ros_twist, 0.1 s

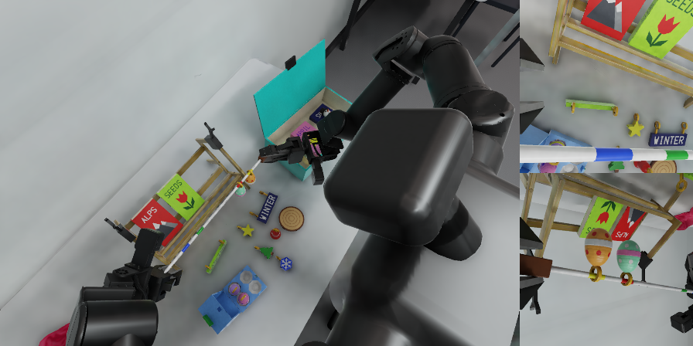R 383 -167 202, 68 73 2, -1 -1 100, 27. L 375 264 204, 2 -38 -92, -95 -29 10, 30. Camera 135 202 989, 26 -35 -90, -81 -58 0

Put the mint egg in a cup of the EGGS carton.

right_twist: {linear: {x: 0.004, y: -0.017, z: 0.001}, angular: {x: -0.06, y: -0.01, z: -0.06}}
right_gripper: {position: 0.000}
left_twist: {linear: {x: -0.032, y: -0.268, z: 0.080}, angular: {x: -0.20, y: -0.04, z: -0.14}}
left_gripper: {position: 0.032}
